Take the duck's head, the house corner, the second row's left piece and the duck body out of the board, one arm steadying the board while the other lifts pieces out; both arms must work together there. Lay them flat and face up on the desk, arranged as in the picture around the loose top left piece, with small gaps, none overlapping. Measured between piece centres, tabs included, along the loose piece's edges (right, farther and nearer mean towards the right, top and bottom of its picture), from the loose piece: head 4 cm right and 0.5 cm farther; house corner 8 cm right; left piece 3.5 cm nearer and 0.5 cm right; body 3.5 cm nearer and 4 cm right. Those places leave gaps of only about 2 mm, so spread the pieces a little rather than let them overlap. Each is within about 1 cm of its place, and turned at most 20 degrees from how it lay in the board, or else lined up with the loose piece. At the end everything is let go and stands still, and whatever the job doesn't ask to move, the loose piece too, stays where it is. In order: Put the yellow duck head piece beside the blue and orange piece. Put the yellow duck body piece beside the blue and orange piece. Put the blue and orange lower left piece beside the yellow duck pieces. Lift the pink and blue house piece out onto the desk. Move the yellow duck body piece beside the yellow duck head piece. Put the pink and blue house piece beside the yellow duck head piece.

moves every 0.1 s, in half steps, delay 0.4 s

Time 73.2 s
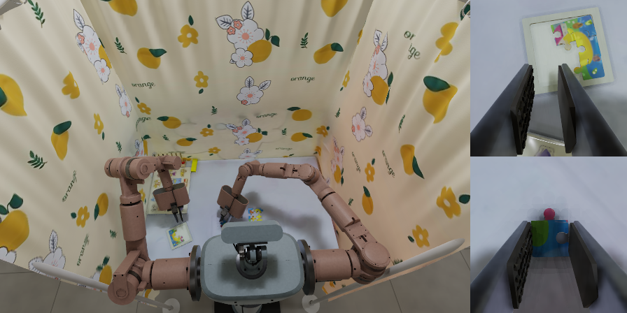C555 R479812364469586460420499561027e566714376 L423803364514587453404501473017e398675362

R613500539500462500500
R613502541499464498500
R611502539499464498500
R591508532500472500500
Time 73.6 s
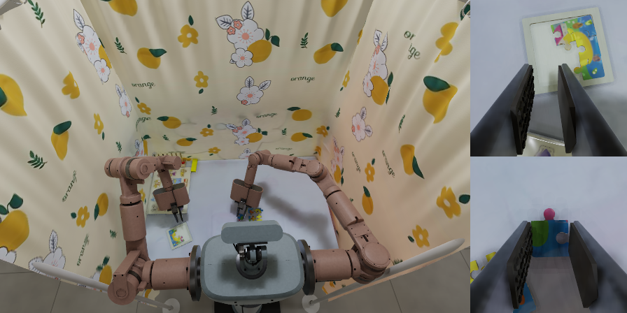C555 R498810371480586454408500539027e573713379 L423803364514587453404501473017e398675362

R572516525500478500500
R545520514499486498500
R522524506499494498500
R510520503
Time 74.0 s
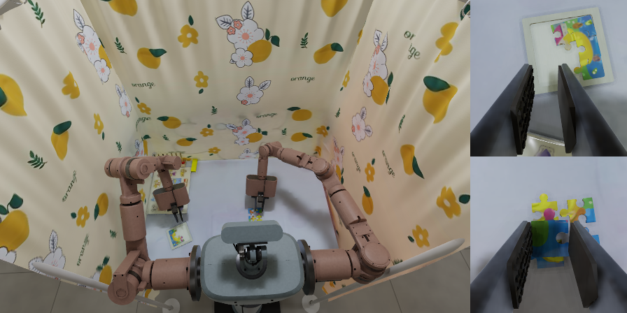C555 R524810380495587450400499507027e579713381 L423803364514587453404501473017e398675362

R502514499
R500510500
R500508500
hold
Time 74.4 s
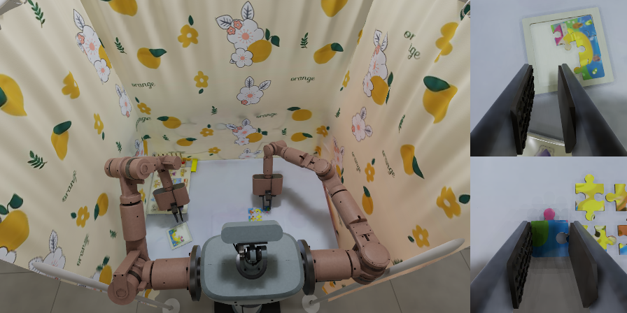C555 R533814383500586450400499498027e581716382 L423803364514587453404501473017e398675362

hold
hold
hold
R498502501500504500500
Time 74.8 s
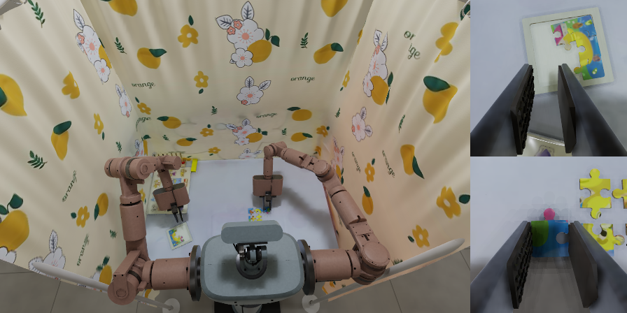C555 R533816383501586450400499498027e581717382 L423803364514587453404501473017e398675362

R498504501500506500500
R500508500500506500500
R500510500
R500510500
R499508498
hold
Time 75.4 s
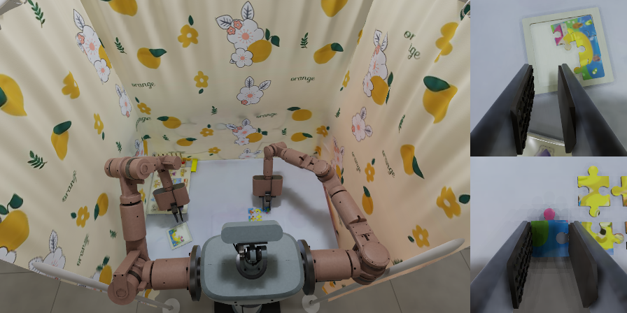C555 R533817383500587450400499500027e581718382 L423803364514587453404501473017e398675362

hold
hold
hold
R500500500500502500514 L500500500500500500540
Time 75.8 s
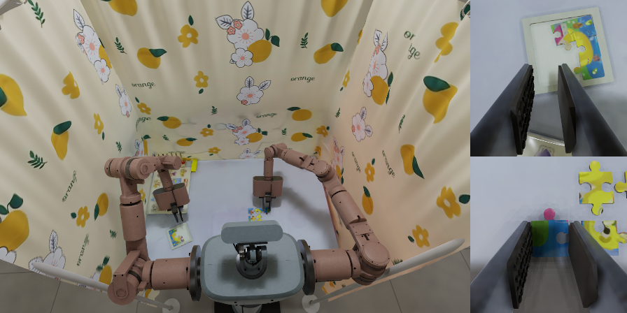C555 R533819383499586450400499501027e582719382 L423803364514587453404501473017e398675362

R500500500500502500507 L500500500500500500540
L500500500500500500519
hold
hold
hold
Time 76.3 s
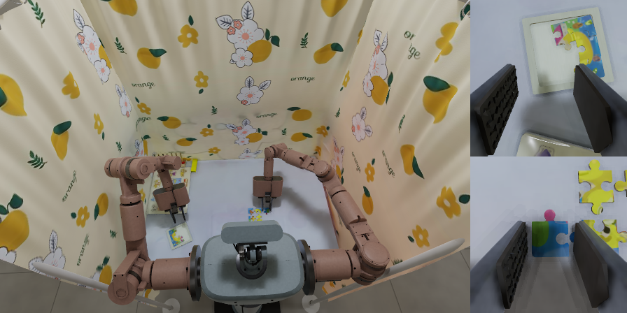C555 R533819383499586450400499501035e582719382 L423803364514587453404501473049e398675362

hold
hold
R500488500
R500476500
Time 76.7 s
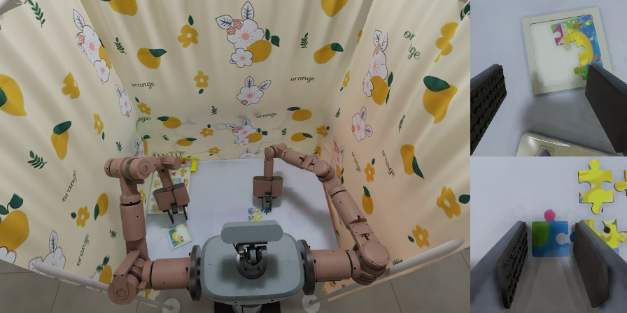C555 R533819383499586450400499502035e582718383 L423803364514587453404501473060e398675362

R491452506500500500526
R483432511500500500526
R460450525501500502508
R443474534 Le486504502
R448492527 Le486506502
R462500513
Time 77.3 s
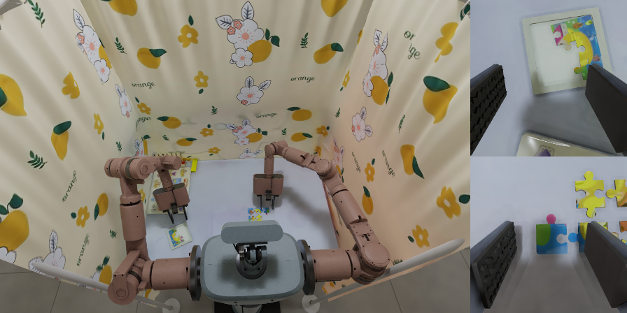C555 R533814383499586450400500502052e583716382 L423803364514587453404501473060e398675362

R480502504
R490500497
Re491504495
Re491504495
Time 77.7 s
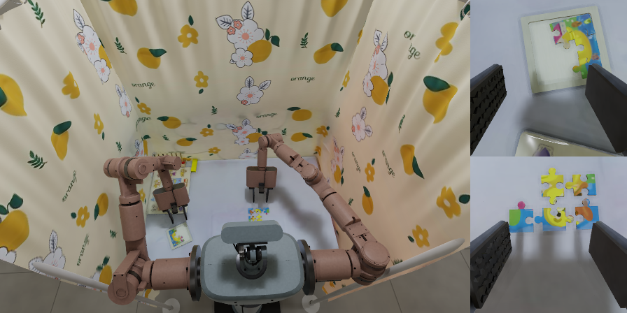C555 R523806390498587450400499502060e568718378 L422803364513587453404500473060e397675362

R503502503
hold
hold
hold
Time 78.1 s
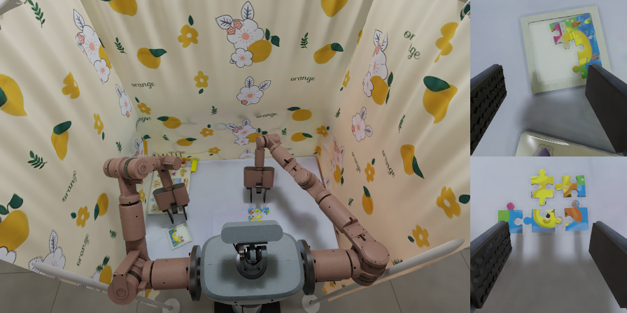C555 R521807389497586449400498502060e562721375 L422803364513587453404500473060e396675362

hold
hold
hold
hold
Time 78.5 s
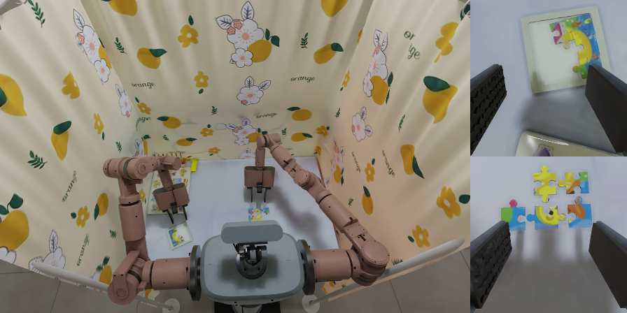C555 R522807390498586450400499502060e562721375 L422803364513587453404500473060e396675362

hold
hold
hold
hold
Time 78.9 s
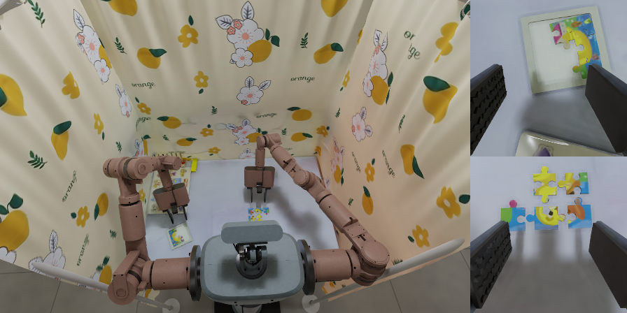C555 R522807390498586450400499502060e562722375 L422803364513587453404500473060e396675362

hold
hold
hold
hold
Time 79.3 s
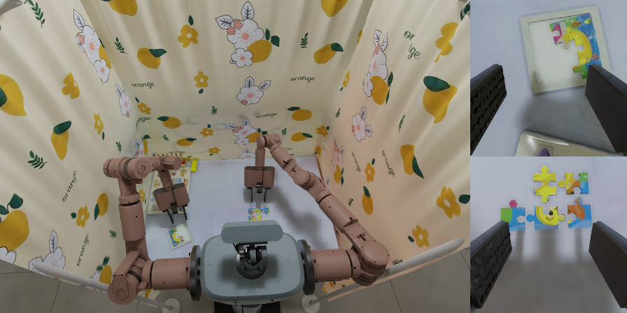C555 R522807390498586450400499502060e562722375 L422803364513587453404500473060e396675362

hold
hold
hold
hold
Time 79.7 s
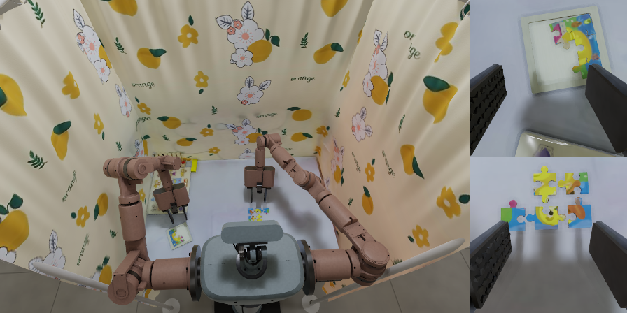C555 R522807390498586450400499502060e562722375 L422803364513587453404500473060e396675362

done
